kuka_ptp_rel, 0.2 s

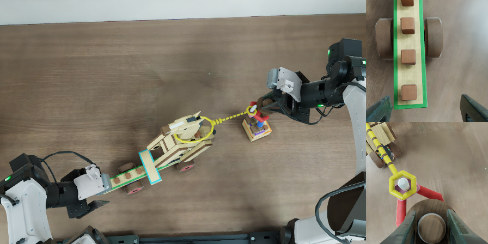R joints -12 96 85 -76 -45 -86, 327 -191 213, 17 68 -71, 97 -24 0, 24. L joints 34 70 36 -69 32 109, 147 243 77, 15 -55 -82, -94 -33 5, 59. Camera 29 31 896, 35 -1 -94, -3 -100 0

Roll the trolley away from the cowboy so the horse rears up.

R: GRIP(0.0)
L: PTP_REL {A1 2.64, A2 -0.40, A3 6.60, A4 -9.18, A5 -0.65, A6 3.05}
L: GRIP(60.2)
